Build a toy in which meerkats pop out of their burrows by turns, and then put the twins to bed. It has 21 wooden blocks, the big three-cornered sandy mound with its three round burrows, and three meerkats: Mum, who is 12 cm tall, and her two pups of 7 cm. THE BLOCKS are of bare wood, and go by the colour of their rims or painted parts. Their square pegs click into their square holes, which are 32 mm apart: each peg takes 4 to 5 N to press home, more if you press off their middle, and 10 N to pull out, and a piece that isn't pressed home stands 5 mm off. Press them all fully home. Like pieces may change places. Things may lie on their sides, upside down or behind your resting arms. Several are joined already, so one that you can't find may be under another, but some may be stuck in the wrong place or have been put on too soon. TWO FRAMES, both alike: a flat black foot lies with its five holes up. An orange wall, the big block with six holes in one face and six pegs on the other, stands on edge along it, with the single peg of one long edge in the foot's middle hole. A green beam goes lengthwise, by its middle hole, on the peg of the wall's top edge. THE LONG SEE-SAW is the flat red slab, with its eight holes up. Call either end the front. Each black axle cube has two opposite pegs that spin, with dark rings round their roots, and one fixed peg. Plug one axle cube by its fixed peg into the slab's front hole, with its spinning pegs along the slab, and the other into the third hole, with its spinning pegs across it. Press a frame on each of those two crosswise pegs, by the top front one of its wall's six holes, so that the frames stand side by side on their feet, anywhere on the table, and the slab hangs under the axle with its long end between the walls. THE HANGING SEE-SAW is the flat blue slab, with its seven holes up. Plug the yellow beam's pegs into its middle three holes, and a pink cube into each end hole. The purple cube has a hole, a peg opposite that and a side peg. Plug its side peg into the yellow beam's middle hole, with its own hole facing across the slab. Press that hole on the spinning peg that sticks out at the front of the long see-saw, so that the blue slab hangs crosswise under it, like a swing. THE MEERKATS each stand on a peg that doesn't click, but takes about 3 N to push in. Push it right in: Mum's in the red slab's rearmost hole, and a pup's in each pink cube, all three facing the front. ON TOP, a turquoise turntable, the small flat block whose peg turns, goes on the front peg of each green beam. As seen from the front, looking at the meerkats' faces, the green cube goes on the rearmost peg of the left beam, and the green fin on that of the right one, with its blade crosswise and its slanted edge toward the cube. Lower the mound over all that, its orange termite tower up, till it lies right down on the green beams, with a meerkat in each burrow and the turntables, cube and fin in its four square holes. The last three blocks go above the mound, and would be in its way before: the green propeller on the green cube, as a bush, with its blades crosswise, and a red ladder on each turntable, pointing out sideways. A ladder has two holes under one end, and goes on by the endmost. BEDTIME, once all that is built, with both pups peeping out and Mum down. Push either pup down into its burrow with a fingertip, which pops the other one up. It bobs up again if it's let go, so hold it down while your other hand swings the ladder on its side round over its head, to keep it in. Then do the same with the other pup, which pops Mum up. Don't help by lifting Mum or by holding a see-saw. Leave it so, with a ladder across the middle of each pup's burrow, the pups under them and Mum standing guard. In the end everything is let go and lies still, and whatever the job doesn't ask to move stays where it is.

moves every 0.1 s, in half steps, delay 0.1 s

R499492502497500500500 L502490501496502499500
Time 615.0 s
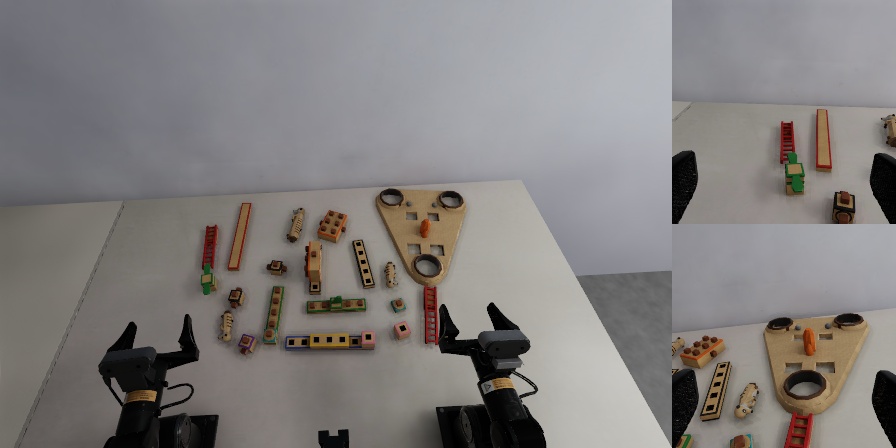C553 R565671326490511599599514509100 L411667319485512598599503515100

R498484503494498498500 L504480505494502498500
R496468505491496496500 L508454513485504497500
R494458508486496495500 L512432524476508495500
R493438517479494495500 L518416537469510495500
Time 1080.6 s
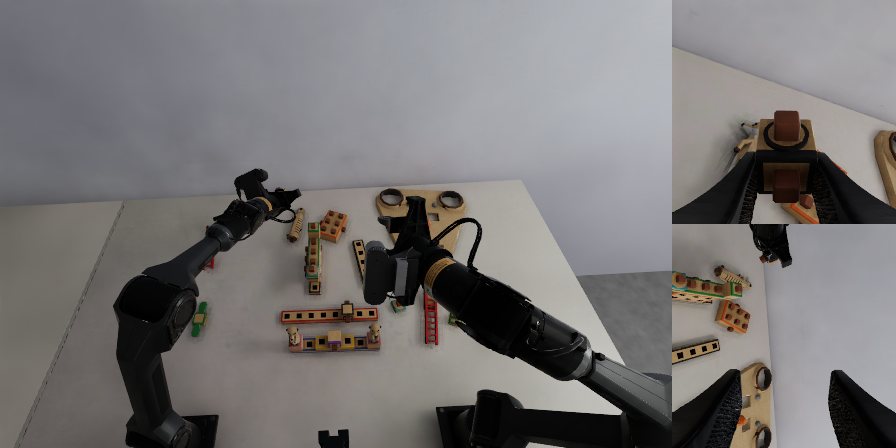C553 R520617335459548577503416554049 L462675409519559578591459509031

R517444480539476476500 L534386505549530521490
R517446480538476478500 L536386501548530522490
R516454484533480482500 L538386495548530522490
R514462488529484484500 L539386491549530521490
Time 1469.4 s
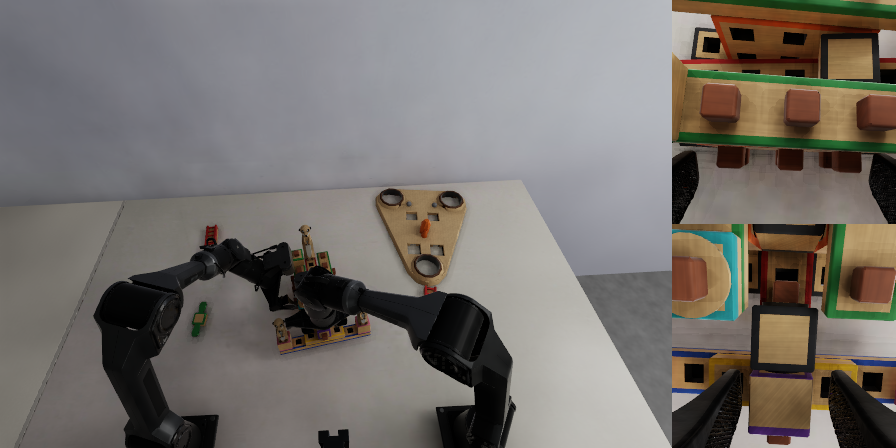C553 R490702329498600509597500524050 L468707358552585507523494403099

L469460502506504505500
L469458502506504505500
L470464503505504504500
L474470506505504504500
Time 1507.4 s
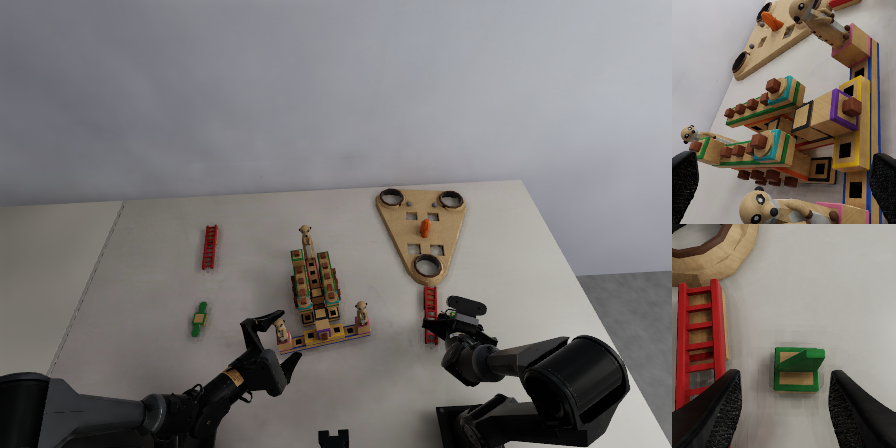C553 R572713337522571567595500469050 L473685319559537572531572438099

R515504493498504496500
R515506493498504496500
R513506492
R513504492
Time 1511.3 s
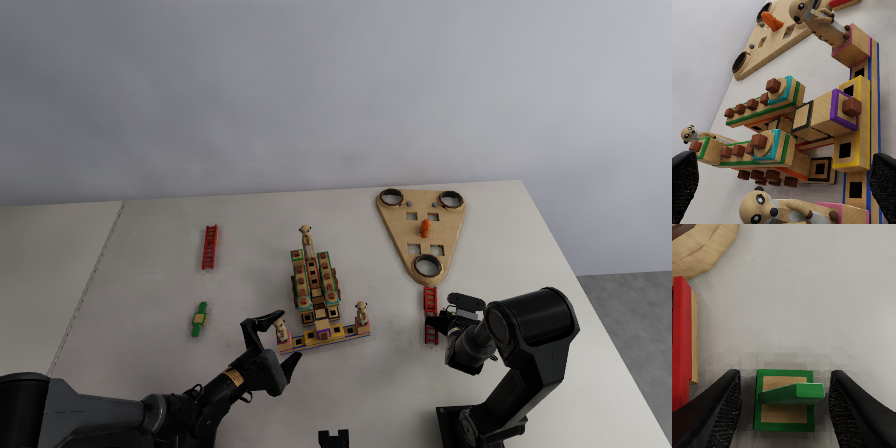C553 R575721343523571566595498469050 L473685319559537572531572438099

R507498500
R508502496
R508502496
R508502496
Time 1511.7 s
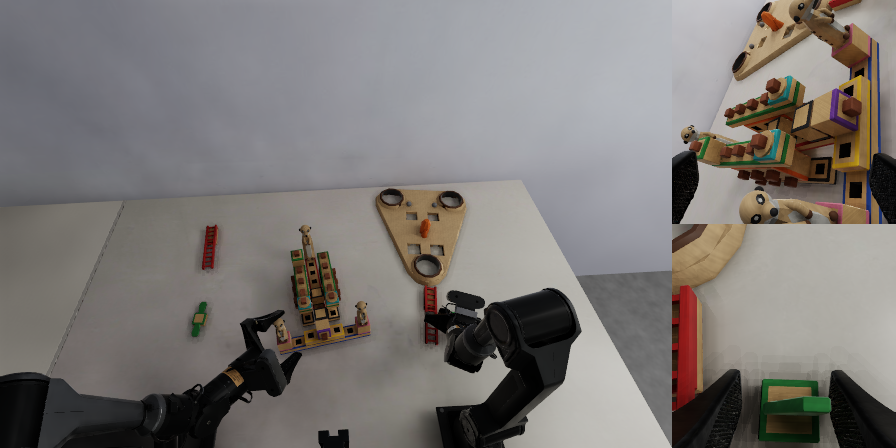C553 R575720344523571567595498469050 L473685319559537572531572438099

R508502496
R508502496
R508502496
R508502496
R508502496
R507502497
R505502496
R502502497
hold
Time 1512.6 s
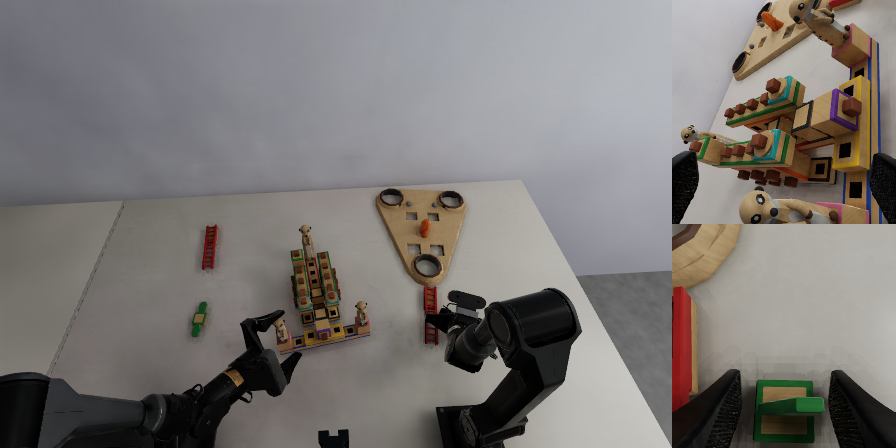C553 R576720343523571566595498468050 L473685319559537572531572438099

hold
R501502498500500500460
R501502498500500500460
R501502498500500500466
R501502498500502500471
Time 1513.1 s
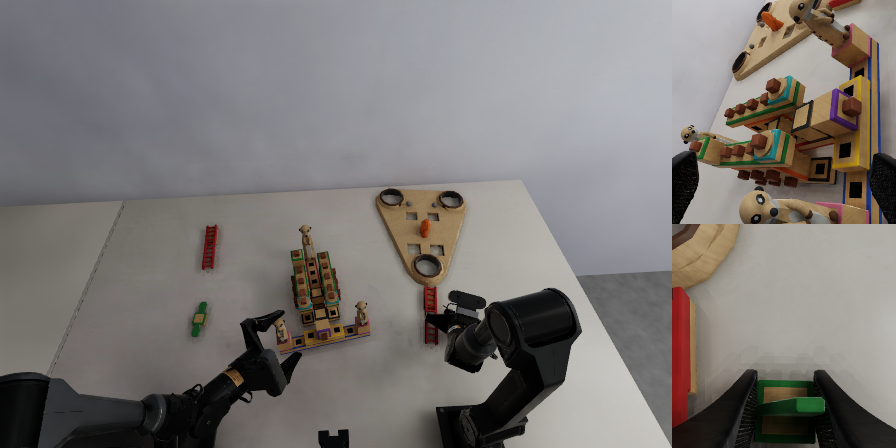C553 R576720343524571566595498468031 L473685319559537572531572438099

R501500498500502500471
R501500498500500500471
hold
hold
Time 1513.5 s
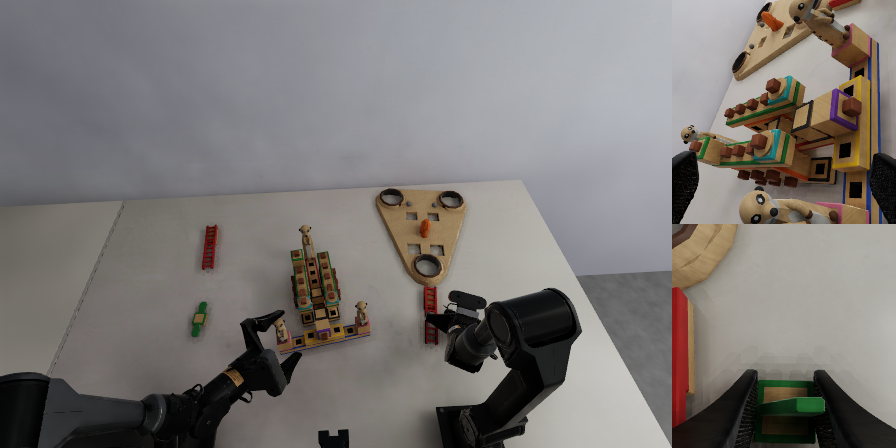C553 R576720343524571566595498467031 L473685319559537572531572438099

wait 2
R501492498 L501474508503498502500
R501482498 L504450518506498505500
R499462502 L510412527512500504500
R499446504501500498490 L512386531517504500500
R477450518501496506490 L510390537524506500500
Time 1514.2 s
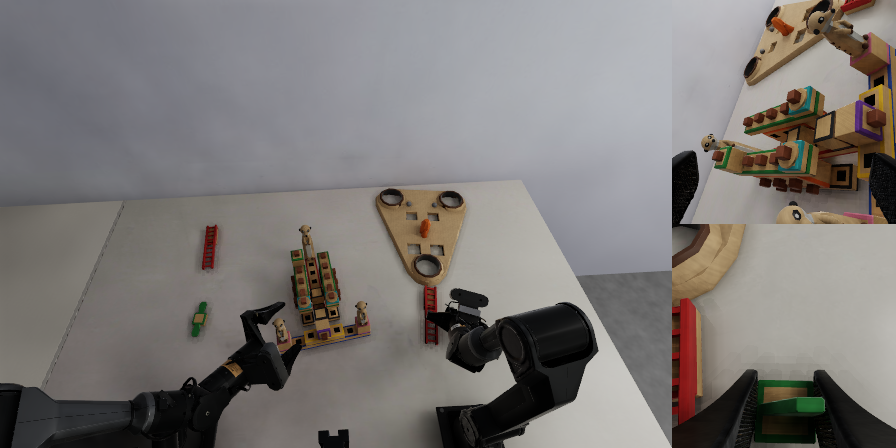C553 R576716344524570567595498468031 L474677322558534574529576442099

R455462532502490511490 L507404542532506501500
R445474535502486514490 L506424539532506501500
R436474538506482516490 L506430539533508502500
R428472542506480519490 L505434541534508505500
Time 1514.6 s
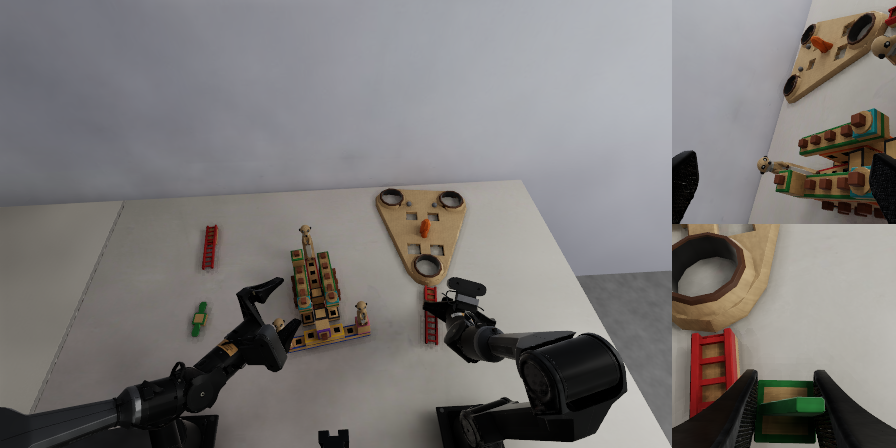C553 R572710347519570568595503470031 L475664329559525577527584452099

R429474540504482518490 L506444536528508505500
R423474538504480518490 L505460533526510509500
R419474538504478518490 L505470533522510511500
R414474537502478518490 L504476532521512512500
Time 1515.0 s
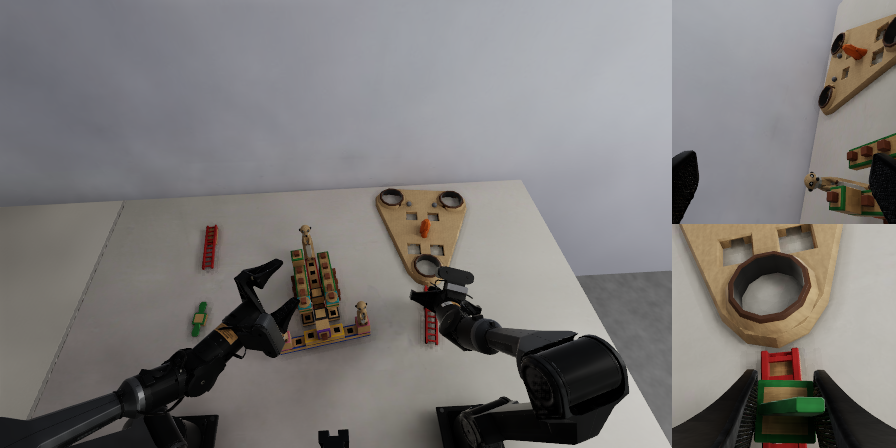C553 R561706354504570572597514481030 L475656336562513578521592467099

R412474533500476517490 L502482531518512516500
R410476529498474516490 L499490529516512519500
R413478526497476515490 L497494528513514519500
R410478522495476514490 L490510527509514521500
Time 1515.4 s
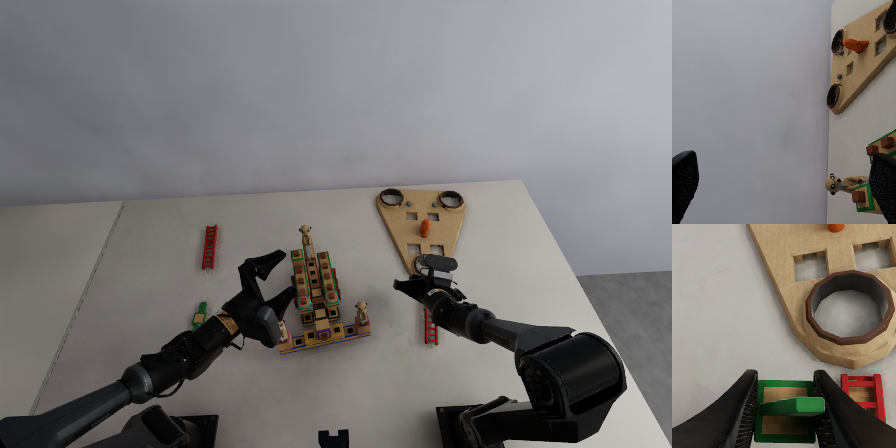C553 R548701360489568572597524493030 L474655340565514575509596475099

R410476519493474513490 L485522528505514523500
R412476516495474511490 L482528524504512525500
R413476511493474507490 L478538521500512524500
R413474509491474506490 L473546520497512525500
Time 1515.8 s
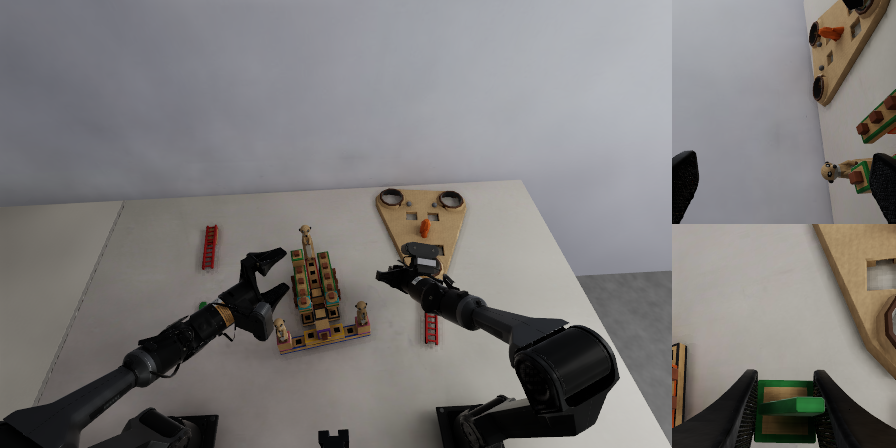C553 R534696363475568568595531504030 L471661345568522570493597476099

R414474507490474503490 L472552519494510523500
R411476510488476496490 L477554515497508518500
R411478510488478489490 L479556512501506513500
R415480513488480486490 L481556509503506510500
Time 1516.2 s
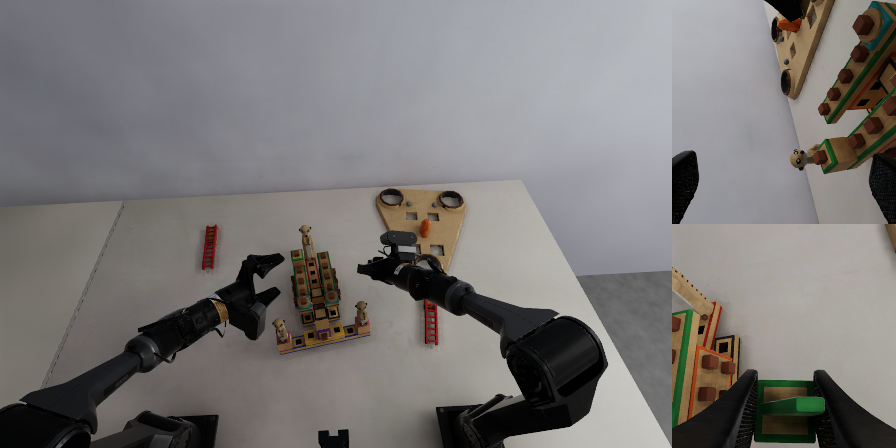C553 R521692365464571561593534516030 L467671347568534565479594474099

R422482523492484477490 L481556506503504507500
R426482531495490472490 L480548508504500505500
R439486530500494473490 L483536507
R442488537508500471490 L488518506
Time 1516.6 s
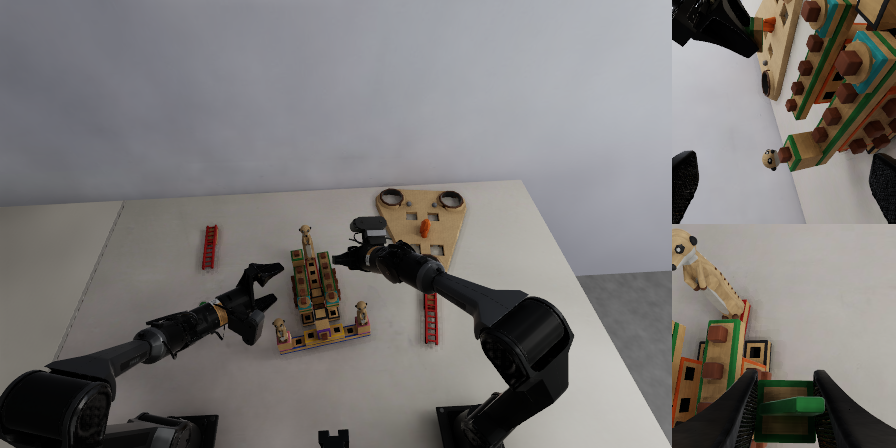C553 R508688370468577555594523523030 L464681347568537563473593474099

R440492543515504472490 L493504507
R444494544516508474490 L495498506
R449492540518508481490 L496496505
R458492534518508486490 L495496504
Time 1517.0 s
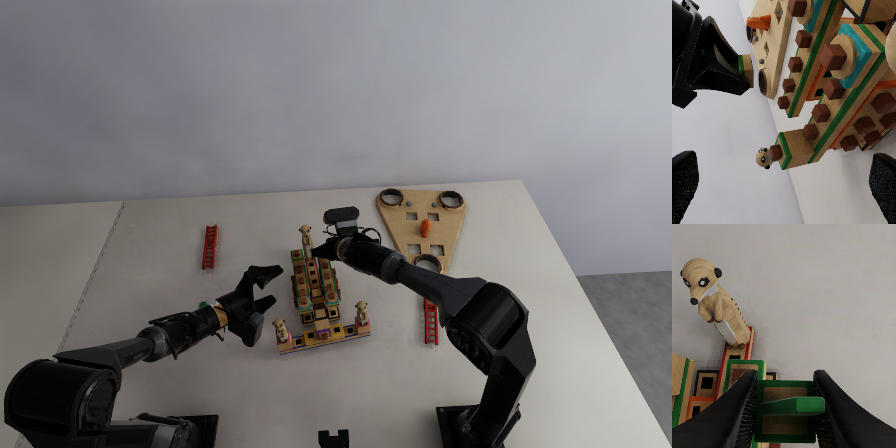C553 R499687376478577560597509523030 L463682348568537563473593475099

R463492528517508490490 L495496504
R469492522514506491490 L496496505
R476494517513506492490 L496496505
R486502509508504496490 L498496503
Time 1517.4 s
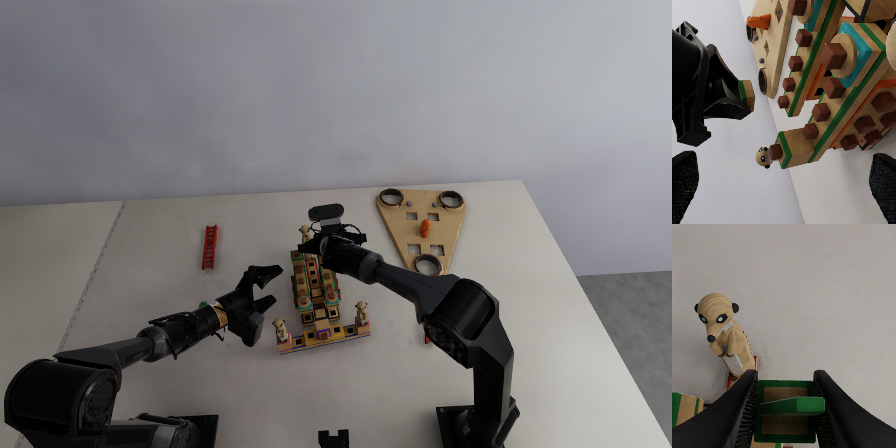C553 R493686381485572568598501520030 L463682348568537563473593475099

R492510504 L496496505
R496514502 L496496505
R494518501 L495496504
R493520500 L498496503
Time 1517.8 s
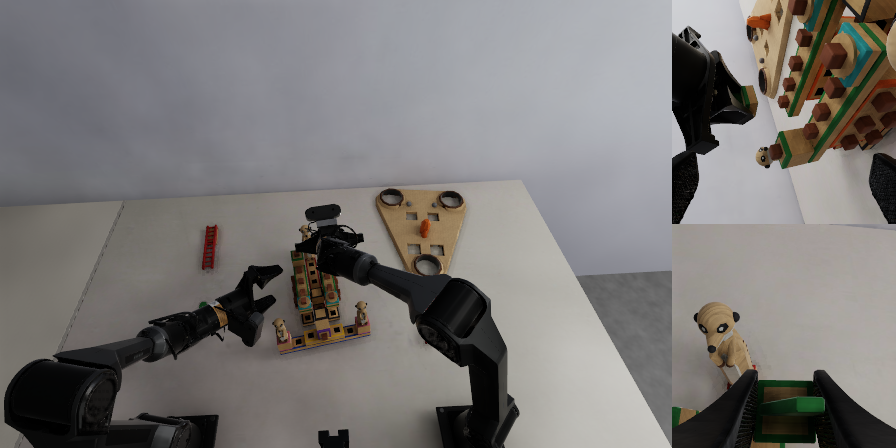C553 R492687383488570570599499517030 L463682348568537564473593475099

R491518499 L498496503
R490512497 L498496503
R492506497 L495496504
R492504497 L495496504
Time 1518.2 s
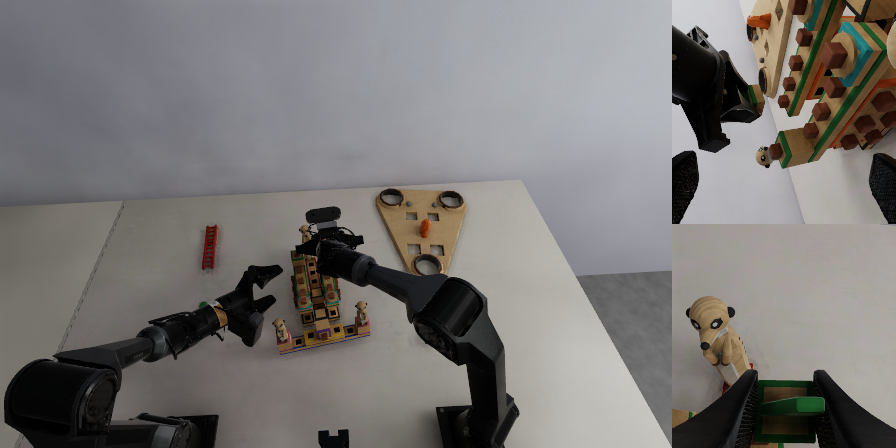C553 R492689383489570570599499517030 L463682348568537564473593475099

R491504496 L498498503
R491502499 L498498503
R491502499 L499498502
R491502496
R490502497
R491502499
